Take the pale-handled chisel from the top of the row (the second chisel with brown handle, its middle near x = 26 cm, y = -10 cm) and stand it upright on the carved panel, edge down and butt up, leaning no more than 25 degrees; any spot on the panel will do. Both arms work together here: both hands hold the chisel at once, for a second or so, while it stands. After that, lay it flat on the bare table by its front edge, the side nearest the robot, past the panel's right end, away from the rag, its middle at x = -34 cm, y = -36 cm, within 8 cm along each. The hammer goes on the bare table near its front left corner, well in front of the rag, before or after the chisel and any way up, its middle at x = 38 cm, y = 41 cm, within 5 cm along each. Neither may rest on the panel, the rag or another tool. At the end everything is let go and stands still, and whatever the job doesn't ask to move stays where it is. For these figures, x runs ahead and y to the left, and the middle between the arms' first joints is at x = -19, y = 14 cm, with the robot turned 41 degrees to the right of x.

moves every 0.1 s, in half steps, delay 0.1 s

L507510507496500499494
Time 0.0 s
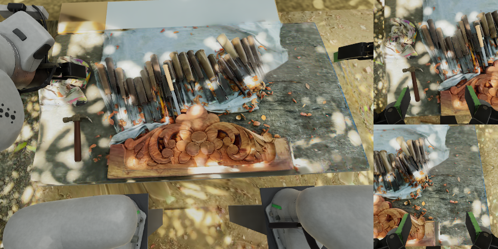C570 R604616336498587548600500504088e597572185 L425621325499589545600500502088e447573178

L516520516492498499494
L530540533486496498488
L544556547480494497493
L548556556479494495494
L555560563477496493494
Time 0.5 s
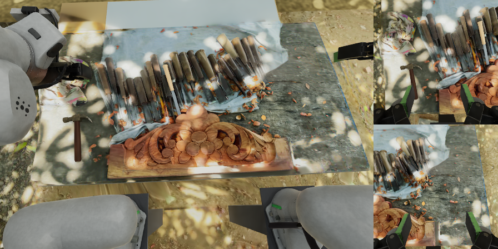C570 R604616336498587548600500504088e597572185 L427627327498592540600501504076e447569183

L558558569475496492494
L562558572475494492494
L551544562481496493500
L551546562481496493494
L553548562479494493494
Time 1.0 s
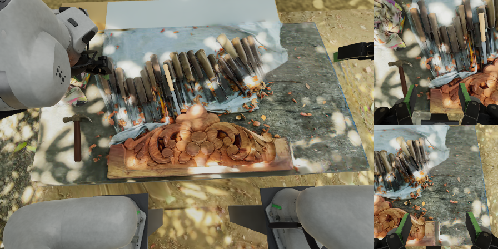C570 R604616336498587548600500504088e597572185 L435638335498597526600500508070e445556201

L559554565477494493495
L552542556481494493500
L554548561481494491494
L556550561479494491494
L559556563477494491494
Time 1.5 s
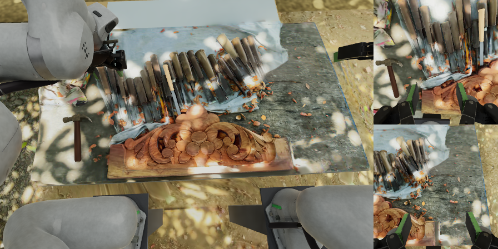C570 R604616336498587548600500504088e597572185 L442647343499599514599499511064e445549219

L553546554481494493500
L555550555479494493494
L557552555477494493494
L560556557473492492494
L552546548477494495500
